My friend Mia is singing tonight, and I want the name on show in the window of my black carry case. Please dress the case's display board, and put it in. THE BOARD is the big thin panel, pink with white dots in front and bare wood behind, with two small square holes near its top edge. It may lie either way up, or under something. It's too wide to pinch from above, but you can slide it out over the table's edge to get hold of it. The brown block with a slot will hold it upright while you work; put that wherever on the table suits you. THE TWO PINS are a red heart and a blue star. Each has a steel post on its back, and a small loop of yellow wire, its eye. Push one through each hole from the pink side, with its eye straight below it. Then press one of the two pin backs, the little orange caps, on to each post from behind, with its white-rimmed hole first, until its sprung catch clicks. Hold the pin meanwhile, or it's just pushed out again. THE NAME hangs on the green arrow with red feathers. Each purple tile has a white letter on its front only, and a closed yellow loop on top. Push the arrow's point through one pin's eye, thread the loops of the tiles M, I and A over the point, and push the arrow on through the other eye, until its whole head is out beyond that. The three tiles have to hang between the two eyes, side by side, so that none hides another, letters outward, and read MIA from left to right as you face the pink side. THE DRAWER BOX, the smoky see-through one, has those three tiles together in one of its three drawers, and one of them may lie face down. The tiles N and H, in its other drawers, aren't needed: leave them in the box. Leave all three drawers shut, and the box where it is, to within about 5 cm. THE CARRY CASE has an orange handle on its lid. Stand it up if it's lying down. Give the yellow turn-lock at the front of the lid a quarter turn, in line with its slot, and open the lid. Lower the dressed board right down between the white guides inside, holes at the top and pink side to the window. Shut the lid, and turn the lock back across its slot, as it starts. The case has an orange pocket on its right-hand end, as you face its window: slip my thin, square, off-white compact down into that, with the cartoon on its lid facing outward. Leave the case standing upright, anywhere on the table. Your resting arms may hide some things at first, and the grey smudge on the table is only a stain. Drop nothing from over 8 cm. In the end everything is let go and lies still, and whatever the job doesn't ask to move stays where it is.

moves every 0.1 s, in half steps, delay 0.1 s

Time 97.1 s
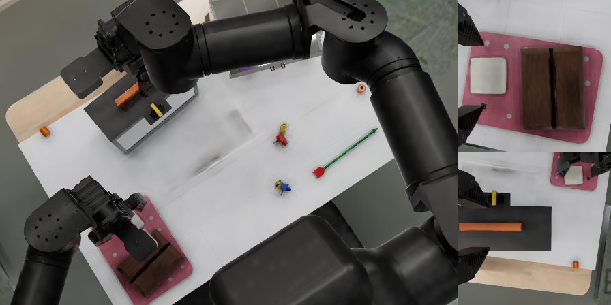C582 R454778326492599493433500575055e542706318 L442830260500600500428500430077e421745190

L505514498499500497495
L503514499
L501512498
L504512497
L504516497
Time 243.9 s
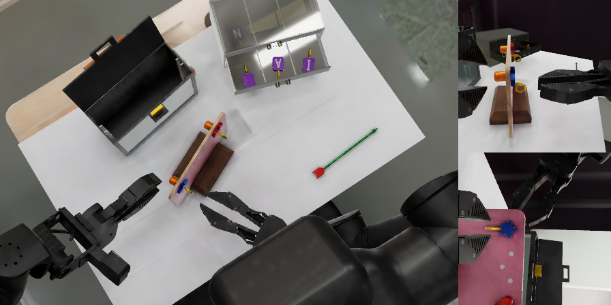C582 R488811272411508545545494589025e603757264 L463803279562548561476587457030e403713185

R543492517518476478507
R542492519519478476500
R541490521519478476500
R539490520520476479500
R538492522520476479500
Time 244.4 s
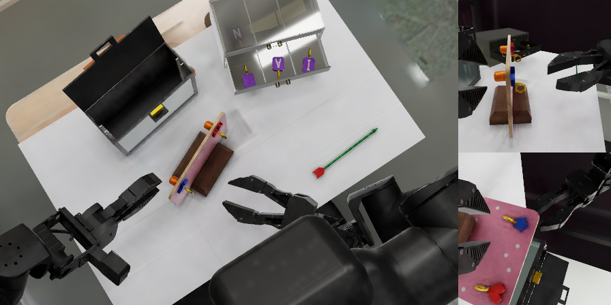C582 R500811276407522528522471593039e618743279 L463803279562548561476587457030e403713185

R533494523519478476500
R529492526521478477500
R526490529520476479500
R523494534520478479500
R517492538521478477500
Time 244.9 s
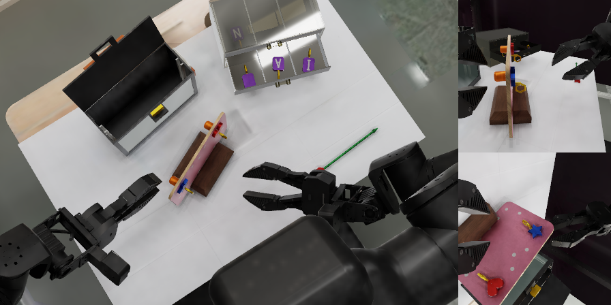C582 R509811281409539513493454589039e625728290 L463803279562548561476587457030e403713185

R512492538521478477500
R507490544522478480500
R504494545520478479500
R501494543518480482500 L514484478492494494514
R495492540516484486500 L525468455483488489514
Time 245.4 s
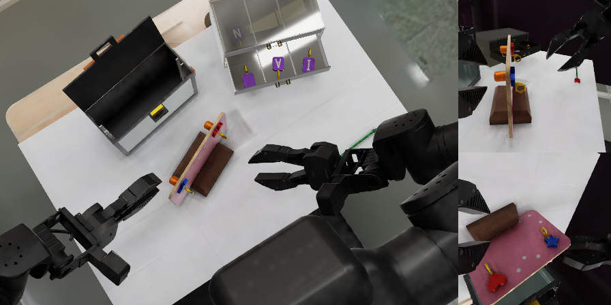C582 R512811290417556503465445576039e628716296 L463802278562549562477586455031e403713184

R495494536514486485500 L533462447481488488511
R494492539515484483500 L543464450482486486505
R492494543518480482500 L549468451479484485500
R490492538514486489500 L543478459483490489500
R489492539513486487500 L552494477481490488500
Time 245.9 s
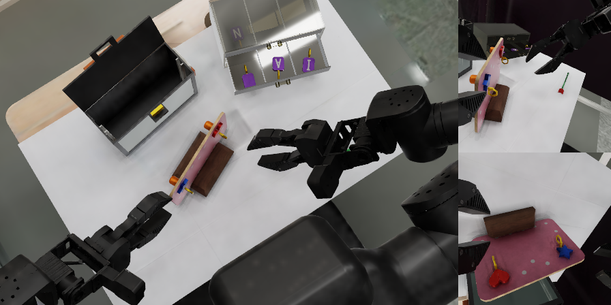C582 R513812298427568498445443561039e627712299 L471794267559552561492579439044e403709171

R494498544517480480500 L566508489475484483500
R487490538514488489500 L556508488484490487500
R486490531511490492500 L552518499487492491500
R493498528511486488500 L556530513483488489500
R487494538514486489500 L571530511482490486500
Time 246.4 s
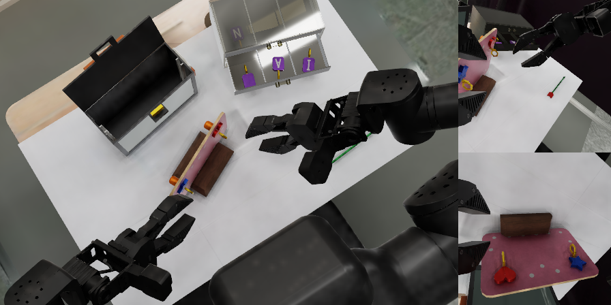C582 R513812305438578497430446547039e625712302 L482796267557556560508569428044e404712173

R488494537513486487500 L567532509479490487500
R489494535514484485500 L568532512479490487500
R486494536513484487500e485520503 L566528516481488488500
R488496537513486488500e484522505 L566530516481488488500
R489496535513486487500 L569530515482488486500
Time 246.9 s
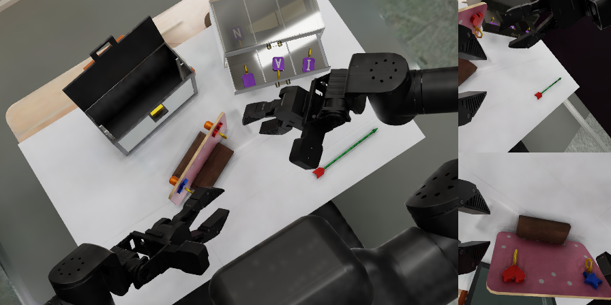C582 R512812314450587499417452530039e621715304 L498804271557560556523554419044e406721187

R490496533513486487500 L564532515483488489500
R486492536513486488500 L562534516481488488500
R491496536513484487500 L565532517481488488500
R489496535513484487500 L561534517481488488500
R490496533512486486500 L562532516481488488500
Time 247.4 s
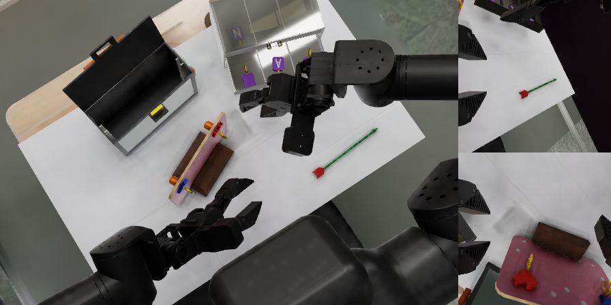C582 R511813322462593503408462512039e616719306 L514812276557562553538537415044e412733199

R489496535512486486500 L561534517481486488500
R487496534513484487500 L563532516481488488500
R487498534513484487500 L562534516481488488500
R490498533513484487500 L563534518481486488500
R490496533512486486500 L562534516480488490500
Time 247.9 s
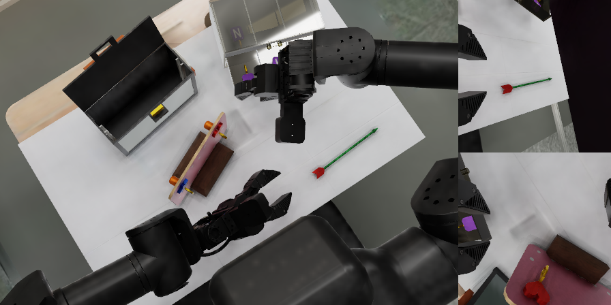C582 R511813330475596510403476496039e608722310 L530820281558565549551518416044e424744208

R491496531512486486500 L557530516482488491500
R488496528510488489500 L548526515487488491500
R491496522509490491500 L542524510488492492500
R493496519508492493500 L535520506488494492500
R494498512505492494500 L529514506489494495500
